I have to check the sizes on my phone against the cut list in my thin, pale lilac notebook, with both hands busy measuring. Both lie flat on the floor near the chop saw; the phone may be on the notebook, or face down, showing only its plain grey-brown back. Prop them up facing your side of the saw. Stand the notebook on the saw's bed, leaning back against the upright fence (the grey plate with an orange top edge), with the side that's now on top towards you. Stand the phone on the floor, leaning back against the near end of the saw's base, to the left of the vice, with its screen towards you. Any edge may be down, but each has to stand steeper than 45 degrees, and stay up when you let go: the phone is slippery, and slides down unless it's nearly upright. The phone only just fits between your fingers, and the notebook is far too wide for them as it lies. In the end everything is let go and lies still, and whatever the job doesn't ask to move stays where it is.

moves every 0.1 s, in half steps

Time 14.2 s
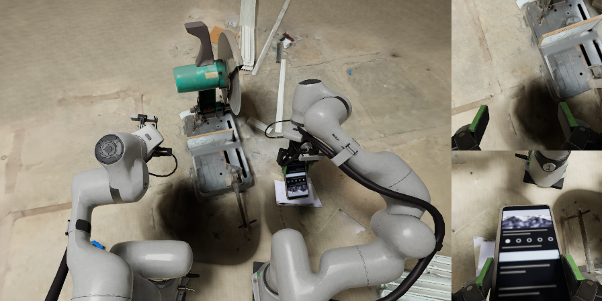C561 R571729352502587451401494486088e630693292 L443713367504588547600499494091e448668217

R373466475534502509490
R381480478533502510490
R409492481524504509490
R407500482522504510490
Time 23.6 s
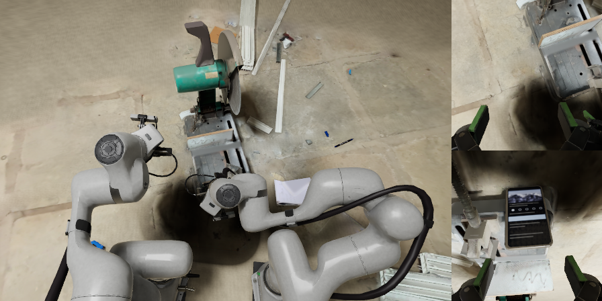C561 R497760353487589544403497476091e622684302 L443713367504588547600499494091e448668217

R510454487
R508488492
R506502493
R505506491
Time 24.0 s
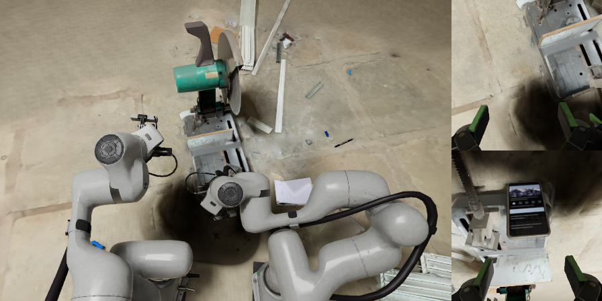C561 R498756353486589544403497476091e624686300 L443713367504588547600499494091e448668217

R503506492
R503506492
R501504493
R499502494
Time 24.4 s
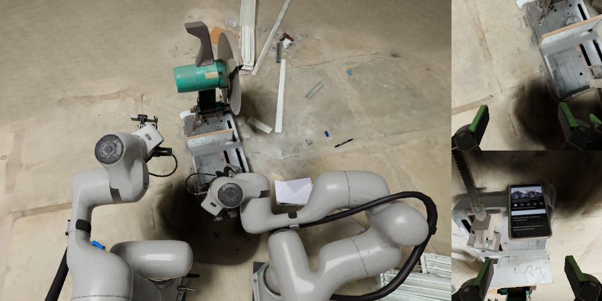C561 R498756352487589544403498476091e624686300 L443713367504588547600499494091e448668217

hold
hold
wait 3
R505496502503506501500
R512494503503512501500
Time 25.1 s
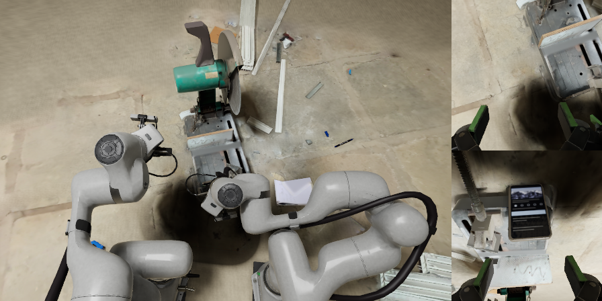C561 R498756352487589544403498476091e624686300 L443713367504588547600499494091e448668217

R530486504503526503500
R544482507506540504500
R560476508507550506500
R572476510509556505500
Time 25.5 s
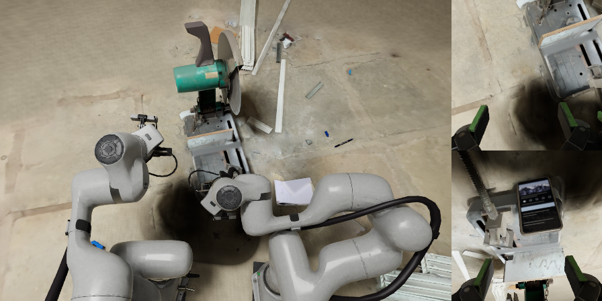C561 R504753353495588548400498493091e625685297 L443713367504588547600499494091e448668217

R579478511508558508500
R582480512508560508500
R584482511508560508500
R585484510508560508500e516498447
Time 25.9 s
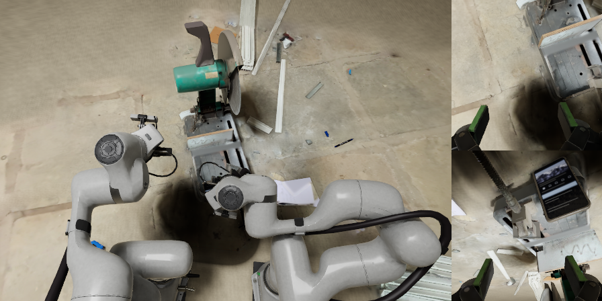C561 R515749355507586550402495521091e627684290 L443713367504588547600499494091e448668217

R587486510508560509500e516502447
R587488510508560509500
R589490509509560511460
R591490508509560511460
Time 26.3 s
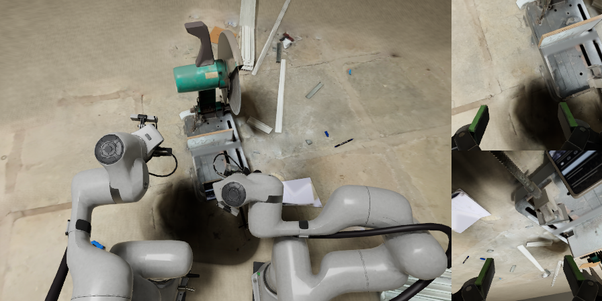C561 R528747356518585550413491548084e629684283 L443713367504588547600499494091e448668217

R592494510509560511460 L504502500
R594496509508558514460e515512441 L509504500
R592498510508558514460e514516443 L537516499497498497500
R592500510508558514460 L565528498494496496500
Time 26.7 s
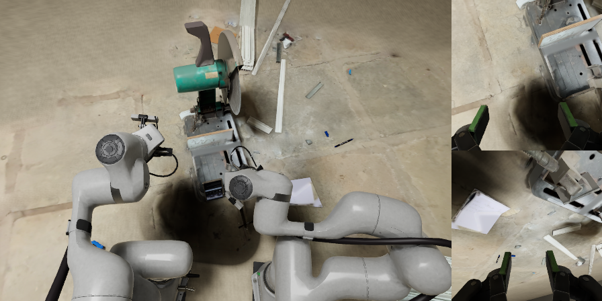C561 R542746358528584546430485570045e631685275 L444713366504588547600499494091e448668217

R564502507507542512460 L565528498493496494500
R556504508505538511462 L578532498492496492500
R552506508505536511471 L585534500492494491500
R554508509505538511481 L598538500490494491500
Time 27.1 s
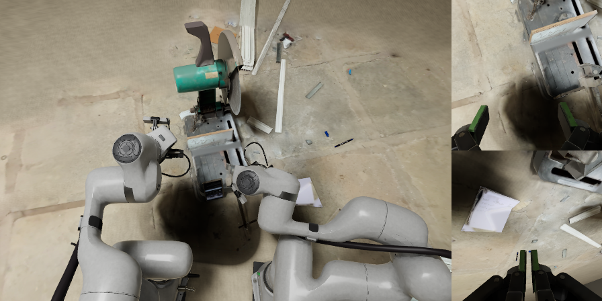C561 R551746358533584542445481581006e632687269 L454717366505590544600497496091e448667218

R545508509504530509491 L583534501490494493500
R549510511502530510500 L586534502492494492500
R551510512502532510500e505512481 L589534504492494492500
R557512516503536512500e505514481 L600534504492494491500
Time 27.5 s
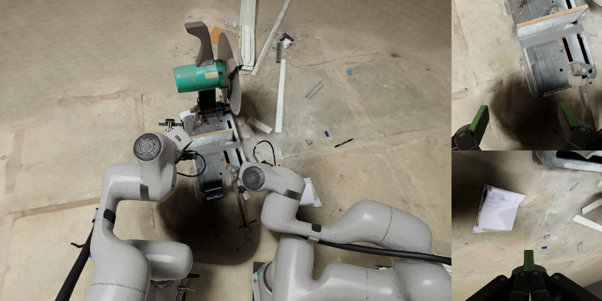C561 R557747358536585538457479588000e632688265 L465721365506592540600495498091e447665220

R547508517504530509500 L585530504494496492500
R547510518505532511500 L588530505492494492500
R553510521507534510500 L592528505492494492500
R560512522507536510500 L603530505492494492500
